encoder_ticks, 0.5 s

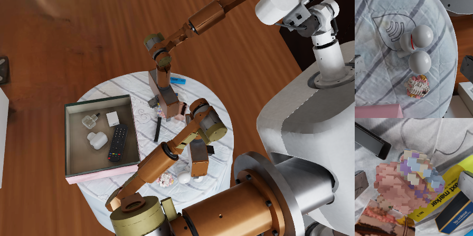R joints 33 97 -24 -50 94 66 3, 475 20 27, 9 -3 -100, 95 -28 9, 82. L joints 10 92 -30 -118 -45 130 21, 219 113 97, -1 0 -100, -81 59 1, 84. Camera -84 460 1005, 42 -38 -83, -67 -74 0
2426,3147,1774,1484,3116,2801,2078,82,2162,3093,1709,702,1538,3530,2290,84

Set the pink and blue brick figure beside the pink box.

2416,3142,1796,1484,3094,2811,2075,16,2170,3097,1703,706,1553,3536,2301,84
